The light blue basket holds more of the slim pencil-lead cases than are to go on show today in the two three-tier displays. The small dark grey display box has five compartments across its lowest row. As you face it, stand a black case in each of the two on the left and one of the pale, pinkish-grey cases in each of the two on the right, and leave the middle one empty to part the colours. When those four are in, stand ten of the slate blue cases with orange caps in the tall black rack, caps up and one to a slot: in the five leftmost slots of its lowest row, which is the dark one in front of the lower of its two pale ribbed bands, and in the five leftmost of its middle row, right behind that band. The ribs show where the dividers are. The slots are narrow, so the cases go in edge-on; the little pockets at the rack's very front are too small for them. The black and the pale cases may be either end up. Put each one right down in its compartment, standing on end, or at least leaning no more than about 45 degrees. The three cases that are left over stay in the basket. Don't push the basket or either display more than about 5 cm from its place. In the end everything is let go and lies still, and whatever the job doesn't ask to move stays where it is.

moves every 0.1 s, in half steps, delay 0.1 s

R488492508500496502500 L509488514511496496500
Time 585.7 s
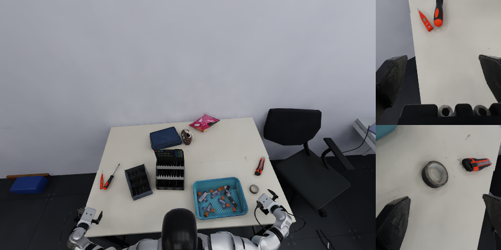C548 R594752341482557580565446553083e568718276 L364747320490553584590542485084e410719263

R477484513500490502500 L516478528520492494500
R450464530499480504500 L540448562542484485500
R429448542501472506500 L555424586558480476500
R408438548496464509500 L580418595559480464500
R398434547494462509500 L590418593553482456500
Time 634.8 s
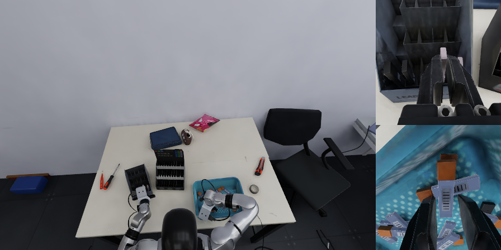C548 R519766323502600496410503544027e558700309 L425752353472536589595498530005e421736269

R500500500500500500473 L500522500502500500514
R502500500500500500473 L500512500502500502510
R500500500500500500486 L500502500502500502507
R500500500500500500486
R500500500500500500486 L501496496
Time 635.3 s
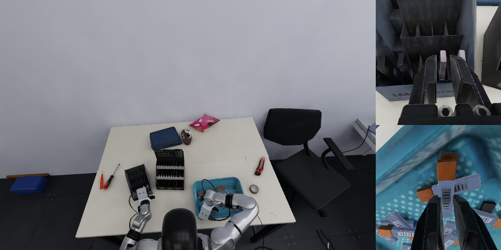C548 R519766323502600496410503544015e558700309 L425754352472536589595498531015e422737268

L502494492
R500490500 L508480481
R500478502 L512466474500500498500
R488456510499512506490 L533454472503504486511
R474440517497524514490 L553448475504506474511
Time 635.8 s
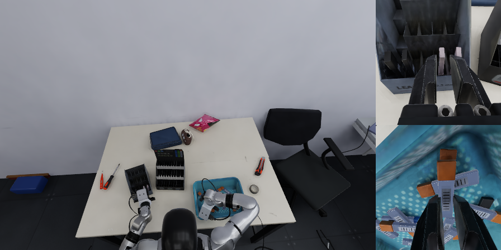C548 R518761325501600498411502546015e558699309 L429749348474536590595494530022e422737267

R449434536496552530490 L585448484505512456506
R434434551493572540490 L608452493504516442500
R425440562490586547490 L627452501505524431500
R427442564488588546490 L635454503503530429500
R429444564482590547490 L635458501503534431500
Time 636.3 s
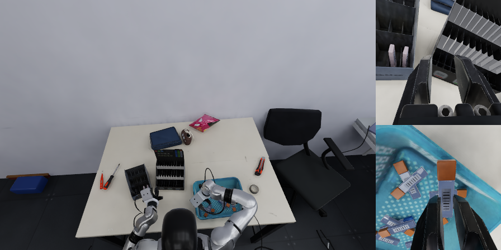C548 R504749335474597499443486581015e555698312 L450739348499537593588455518025e427741271

R428442566477590548490 L633460498504536433500
R428438568469588549490 L626460497504538442500
R430436569465584548490 L623460498506540446500
R445446558467564538490 L597472498503534460500
R462456545476546527490e459512520 L572482497501526469500
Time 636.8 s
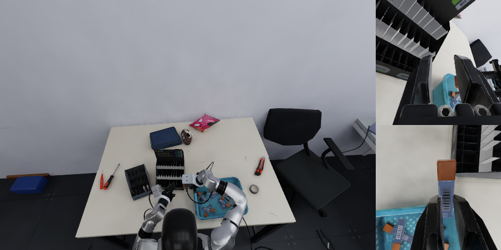C548 R488738349446584504503498600015e547701318 L475729348536525590562422497025e435745277

R482472527486524515490e477508509 L540492496501516486500
R493482515496512509490 L523494497500510492500
R504490509500506502490 L513498497500506498500
R501494504 L513498497
R499494504 L511498496
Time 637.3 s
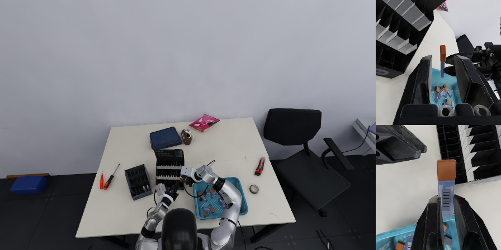C548 R486736352441581504514505599015e543702320 L479728348542523588557418494025e437746278

R499492504 L511498496
R497492503 L509498498
R498494502 L504498499
hold
hold
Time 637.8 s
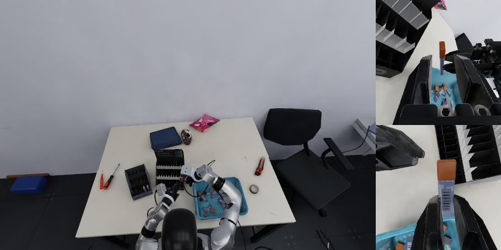C548 R486735353441581505515505599015e542702320 L480728348543522587556418493025e438746279

hold
hold
L509504516
L516508530
L517514536
L513516534
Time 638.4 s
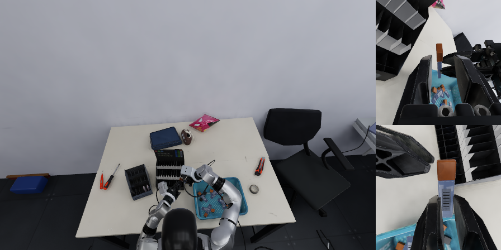C548 R486735352441581505515505599015e542702320 L482729351545522587556417492025e439746281

L506510522
L502504511
L499500504500498500475
L500498502500498500475
L498498502500498500488
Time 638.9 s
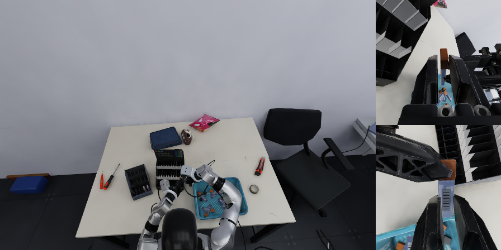C548 R486735352441581505515505599015e542702320 L483730354544523587556418493005e440746283

L498500502500498500495
R502500500500500502514 L498500502500498500495
R502498500500500500514 L498500502500498500495
R511492498500500500511
R521486496500502498500
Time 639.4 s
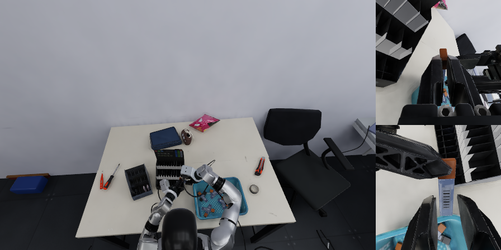C548 R486734353441580505515504599027e544701319 L483730354543523587556418494005e440745283

R550490486499506487500 L487500501504500511496
R570498478498510479500 L473502500506498520496
R596524465495516466500 L444502502511496541496
R605546457493520458500 L425500504515494554496
R615560453487526454500 L400504507513492570496
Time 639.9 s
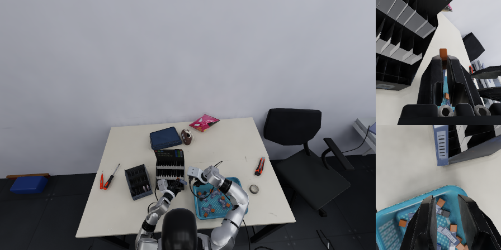C548 R503736348456589510524501597027e551698315 L475732355537527589572432491005e434742283

R615564453484530453500 L390502507512490576496
R616564454481532457500 L381500509509488582496
R615562453480532459500 L381500509507488581496
R610558456481530465500 L398508517502488566496
R603554459482528471500 L415514524501488551496
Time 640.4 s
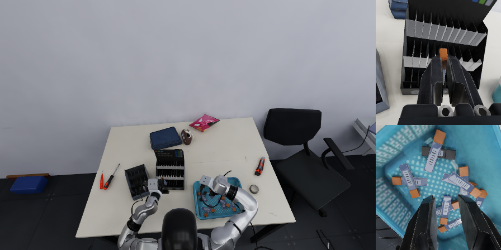C548 R527749339487599504545502589027e558698309 L452734356512536592598484493005e420733283

R580540470486520479500e522492474 L446526533499490531496
R558528480491514486500e514488483 L468528536500492520496
R526518483491508494500 L483524531500496510496
R517514489495506497500 L489516524501496506496
R508508493 L489506514
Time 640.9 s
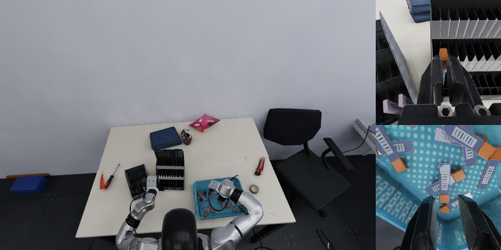C548 R538754335497600499553502585027e561697305 L446740362504539592600498497005e419730284

R507508495 L490500508
R507506495 L489494504
R507506495 L491494504
R505504497 L491494504
R502504498 L491494504
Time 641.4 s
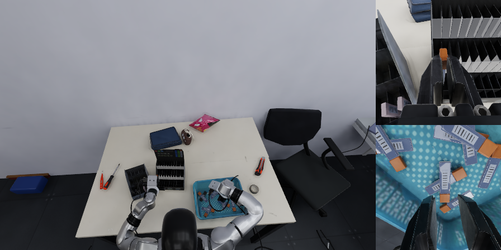C548 R539754335498600499554502584027e561697305 L446741363503539592600499497005e419731285

R502502498 L491494502
L493492503
L496494501
L498498502
hold
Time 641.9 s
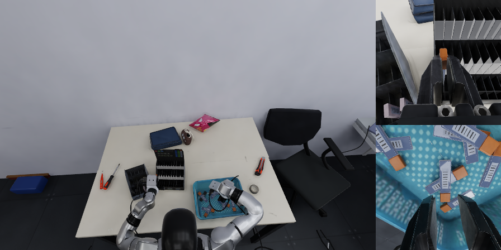C548 R539755334498600498554503584027e561698305 L445740363502538592600499498005e419731284

hold
R500518502 L496502499500500498495
R499536504 L494506499
R499546506 L494514499
R500542508 L497524497
R502534509 L498528498
R500528508 L503532497
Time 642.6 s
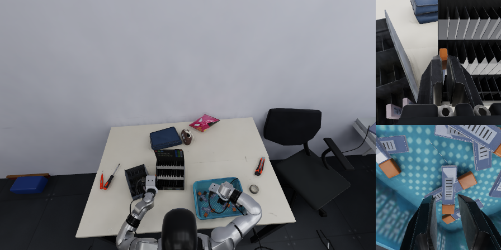C548 R539764334497600496554504584027e561702305 L444742364502537593600498498005e419731283

R498516508 L504522499
R499506506e499494504 L504514499
R501500506e500488502 L505510497
L505508497
L505508497
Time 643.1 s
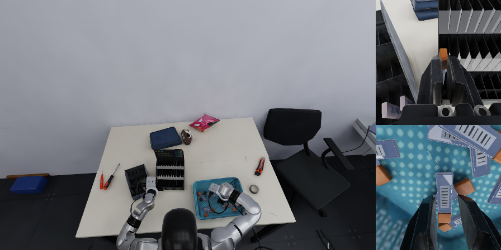C548 R539766335498600498554503584027e561703306 L444744364502537593600498498005e420732283

L505508497
L503506497
L502504498
hold
hold
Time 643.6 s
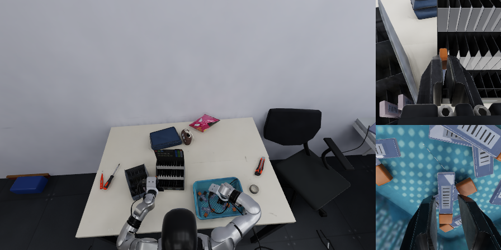C548 R539766335498600498554503584027e561703306 L444745363503538593600498498005e420732282

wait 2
L500508500
L502518500
R500500500500500500473 L502524500
R500500500500500500473 L502528500
R500500500500500500486 L500518500502500500514
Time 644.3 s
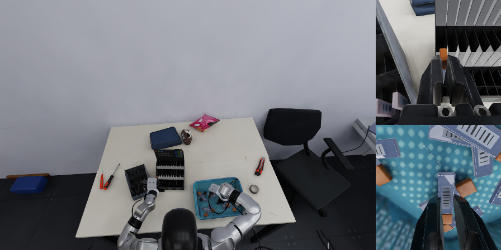C548 R539766335498600498554503584015e561703306 L445748363503538592600497498005e421733282

R500500500500500500486 L500510500502500500507
R500500500500500500486
Re500490502
R500490500e500482500 L499500496
R501484496 L500496492
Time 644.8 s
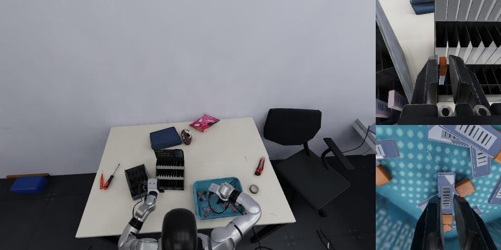C548 R539765336498600499554502584015e561701306 L445749363503537593600497498012e421734281

R490468498505490503490 L500482480
R477452501513482505490 L498466471
R449448507529460508490 L504454464495512497514
R427456515541442509490 L512450462487524493514
R408462519551424509490 L522450466477544485508
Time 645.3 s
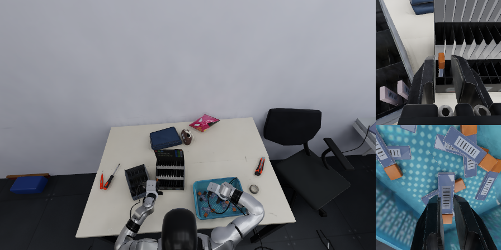C548 R533756337493599512538492592015e562696304 L445743357508540591600497493024e417729279

R401462523558414508490 L533456470469558475500
R407464525556410504490 L536456475463564461500
R416470521553410499490 L536456477460562450500
R421474516549410492490 L534458477462560441500
R425474514546408487490 L530462474465556435500
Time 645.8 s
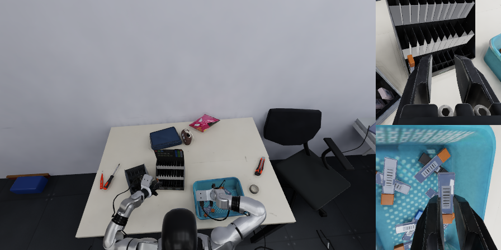C548 R514748341474589539479456587015e562694304 L454733351559549564581464453025e411717283

R423476514545404479490 L526468473470552432500
R422478512547402473490 L519468478474546433500
R428480511546408467490 L516474483481534445500
R434482510545416463490 L506482489486522460500
R436482511546418457490 L501488494494510478500
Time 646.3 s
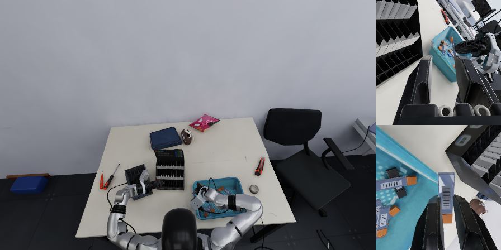C548 R498743343460581543424444534015e558692308 L459727346592523533538428443025e413716290

R436482513549418451490 L500490500498504489500
R439482515552424448490 L500492502
R441482516553430446490e442490541 L500492502
R445482517553436444490e435488537 L500490502
R442476520557440443490 L500488502
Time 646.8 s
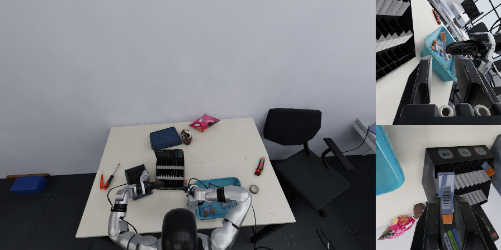C548 R485740345464579550408478467015e547688316 L459727346593520531535425443025e414716291

R455478519546454457490 L500490502
R472490514532470468490 L498492502
R492496510516488485490 L498494502
R495496505510494494490 L498496502
R499496504
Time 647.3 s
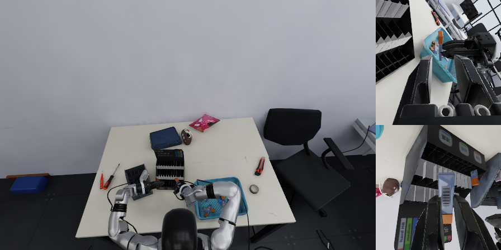C548 R479737348467574559417507445015e538685320 L459725346593519531534425443025e414716291

R498496502
R498498502
R498498502
R498498502
hold
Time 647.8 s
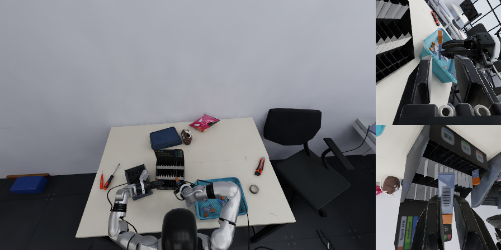C548 R479737348467573560417508445015e538685320 L459725346593518531534425443025e414716291

hold
L517504506
L534508512
L557512519
L569516521
L571518520
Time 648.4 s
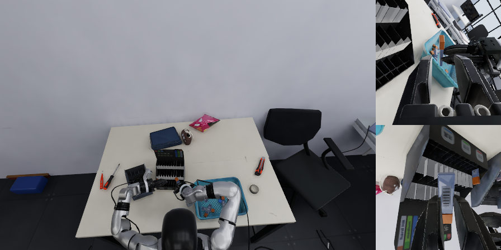C548 R479737348467573560417508445015e538685320 L466726350593518532534426442025e417719294

L566520518
L554514514
L545512510
L525510506
L514506501
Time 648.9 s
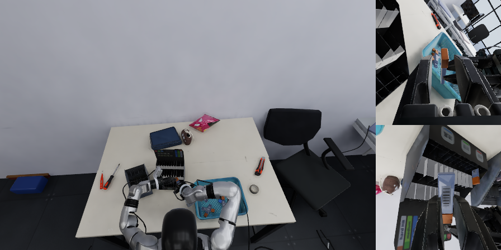C548 R479737348467573560417508445015e538685320 L477729353593519531534426442025e422722298

L506504499500502500474
L509504498500502500474
L509502498500502500488
L506506499500500502496
R498498498498500500514 L504506499
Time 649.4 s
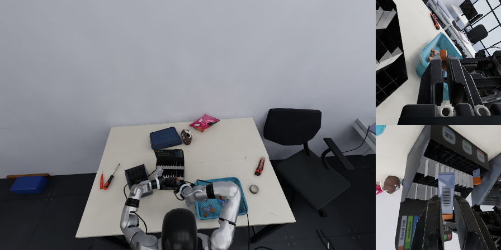C548 R479737348468573560417508446015e538685320 L477729353593518531533426442005e422723299

R498498498498500500514 L504504499
R504490491498502502511 L503504497
R516486485498504500500
R537488481489522502500 L492500498502494511496
R553496481478540506500 L482502500504488521496
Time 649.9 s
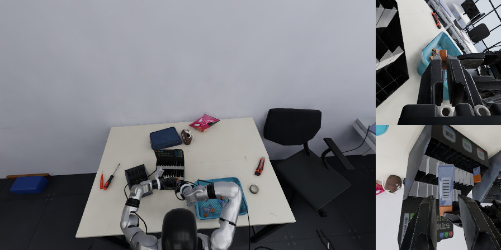C548 R481735347469574560415507448027e540685319 L477730353592521532537427442005e422722298

R572514489467564509500 L463502500512474539496
R583532494459578511500 L450502503517462553496
R590544499454586513500 L438500503525448563496
R592544502452590512500 L434496504533440564496
R595544504450594512500 L427494505538430561496
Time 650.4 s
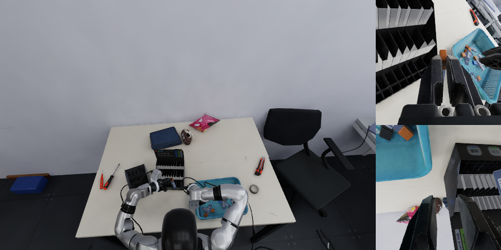C548 R499740346494588548400492502027e547687316 L466734354563548561577457453005e418723292

R597544505450598514500 L427490509543424554496
R600546503450596516500e534530483 L432494514542428544495
R598546503451592516500e532528482 L440500522539434535495
R595542504455584517500 L456516531526454522495
R591538505460578516500 L474528535515472514495
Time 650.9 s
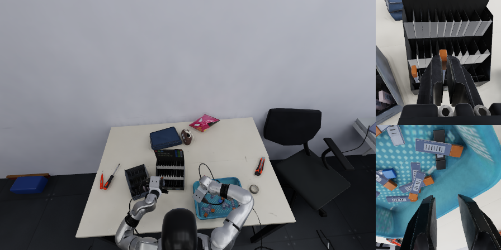C548 R519750347506599513428495569027e553693314 L454735358512540591599493490005e419729286

R571530503468558514500 L483530533506484510495
R549522502477540511500 L490528527503490507495
R525510499488520508500 L495514515503496505495
R511504496495508503500 L494508507
R501498496 L495502503
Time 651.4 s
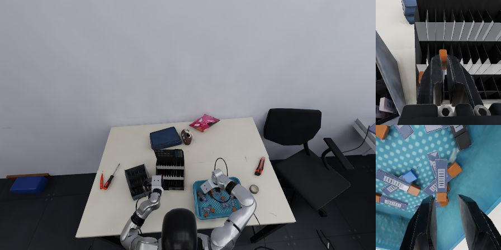C548 R529755348501600498451503587027e555695312 L453739363504537593600497497005e422733287

R501500496 L496504501
R501500496 L496504501
R499500496 L496504499
L496504499
hold
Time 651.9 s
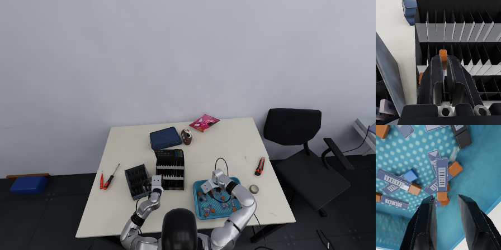C548 R529755348501600497451503587027e555695312 L452739363503537593600498498005e422733287

hold
hold
R500516498 L498506500
R499532496 L500510500
R498546498498502500500 L500518500
R498550500 L500524500
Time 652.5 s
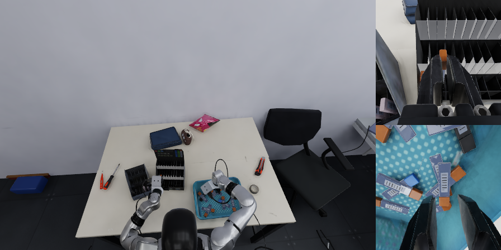C548 R529759346499600495451504587027e555697312 L452741363503537593600498498005e422733286

R502544502 L502524500
R505534503 L502522502
R505518503 L502512500
R503508503 L502506500
R503504503
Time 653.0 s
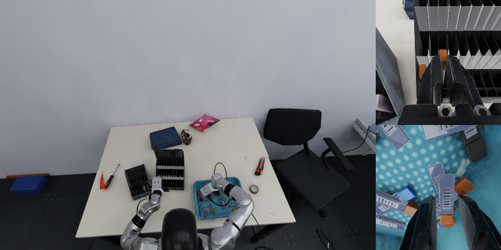C548 R529765346499600495452504588027e554700313 L452745363503537593600498498005e423734285

R503504503
R502504502
R502502500
hold
hold
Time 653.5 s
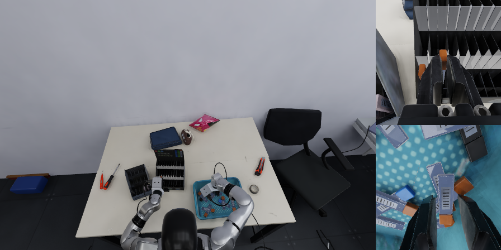C548 R529765346500600496452504587027e554700313 L452745363503537593600498498005e423735285

hold
L500512500
R500502500 L500526500
R500502500500500500473 L500534500
R500502500500500500473 L500534500
R500500500500500500486 L500522500500502500514
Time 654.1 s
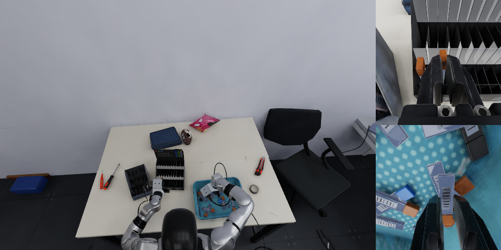C548 R529765346500600496452504587015e554701313 L452750363503537593600498498005e424736284

R500500500500500500486 L502510500500502500510
R500500500500500500486 L502502500500502500507
hold
R500488500 L501496496
R500478500 L500492492
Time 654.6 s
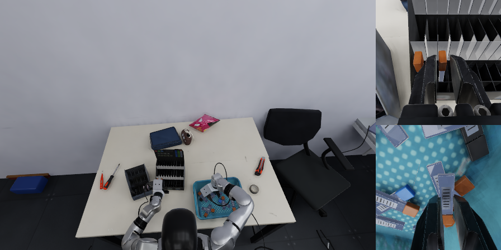C548 R529765346500600496452504587015e554700313 L452752363503537593600497497015e423736282

R484456501506486499490 L501474478
R463438502512474501490 L501460466498504500500
R432436502523450499490 L516448463486524491511
R414444502531432497490 L530444464475542482511
R398450500541414492490 L547446471466560468506
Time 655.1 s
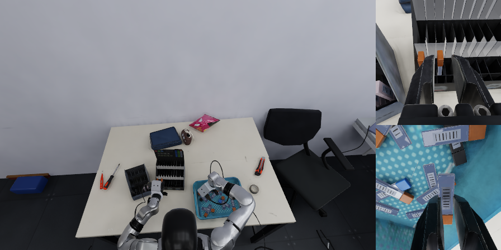C548 R521755347502600507432496573015e553695313 L453744357514543589599494487024e419731282

R391452501545404491490 L558450476460570457500
R391454501550400488490 L555456481459570442500
R396456500552400489490 L551458482459568434500
R400456501552404487490 L547458484465564425500
R404458500552410487490 L542458485470560422500
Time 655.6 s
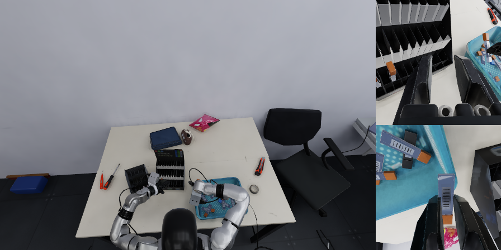C548 R498745347491591540401488505015e547691317 L466732352574542553568449447025e416721289

R404458500554412485490e466498517 L528472486477544438500
R405458502556414486490e464500515 L519480490484532453500
R421462503547432490490 L507486495491516476500
R444470504537452492490 L504490499497508487500
R472482504519476496490 L500490500
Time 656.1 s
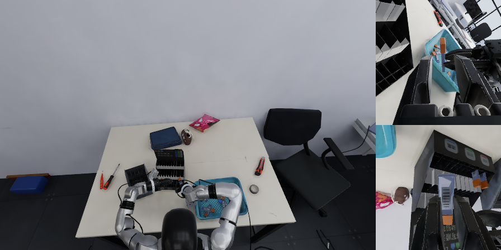C548 R480738348469575558414505449015e540690320 L470729350593521531536426443025e419720295

R489492504509490498490 L502490500
R497494503 L500490502
R497494503 L502488502
R498494502 L500490502
R498496502 L500492500
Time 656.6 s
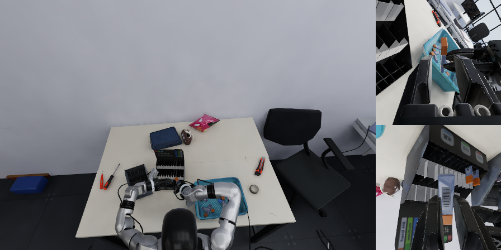C548 R479737348468574559416507446015e539689321 L470729350593520531535426443025e419720295

R498496502 L500494500
L500496500
hold
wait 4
L515502507
L531502517
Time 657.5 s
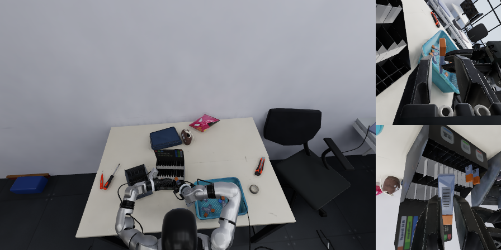C548 R479737348468573560416507446015e539689321 L471728351593518531534426442025e419721296

L539506519
L536514514
L521514509
L509508504
L502506502500500502475
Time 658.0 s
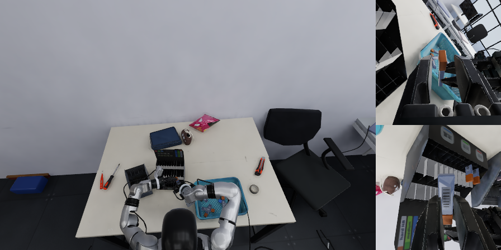C548 R479737348468573560416507446015e539689321 L477728353593518531533425442025e422722299

L502504500500500502475
L502504500500500502488
L504504501500500502496
R500500498500500500514 L502504500
R500500498500498500514 L502504498
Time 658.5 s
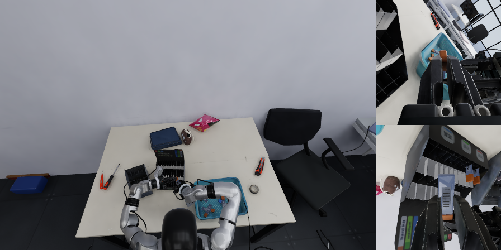C548 R479737348468573560416508446016e539689320 L477728354593519531534426442005e422722299

R506494491498498498511
R514488485
R536498475490496488500 L494502499502494511495
R554512469482492478500 L488504499505488524495
R574540471467486464500 L475504501511476543495
